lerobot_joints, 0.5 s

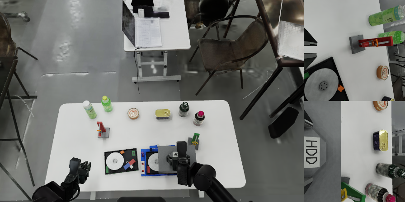R joints -17 -44 33 -119 -89 43 -62, 425 -172 209, 59 3 -81, 5 -100 -1, 76. L joints 2 77 -42 -113 68 0 23, 383 321 151, 72 -17 -67, -23 -97 0, 12. Camera 70 -49 1437, 49 2 -87, 3 -100 0
{"right_j1.pos": -17.2, "right_j2.pos": -43.9, "right_j3.pos": 33.2, "right_j4.pos": -119.2, "right_j5.pos": -89.1, "right_j6.pos": 43.2, "right_j7.pos": -62.4, "right_grip.pos": 72, "left_j1.pos": 1.5, "left_j2.pos": 77.3, "left_j3.pos": -42.4, "left_j4.pos": -113.3, "left_j5.pos": 68.4, "left_j6.pos": 0.0, "left_j7.pos": 23.2, "left_grip.pos": 11}

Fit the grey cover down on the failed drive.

{"right_j1.pos": -21.3, "right_j2.pos": -33.2, "right_j3.pos": 39.9, "right_j4.pos": -110.1, "right_j5.pos": -81.4, "right_j6.pos": 42.1, "right_j7.pos": -62.0, "right_grip.pos": 33, "left_j1.pos": 1.5, "left_j2.pos": 77.3, "left_j3.pos": -42.4, "left_j4.pos": -113.3, "left_j5.pos": 68.4, "left_j6.pos": 0.0, "left_j7.pos": 23.2, "left_grip.pos": 12}
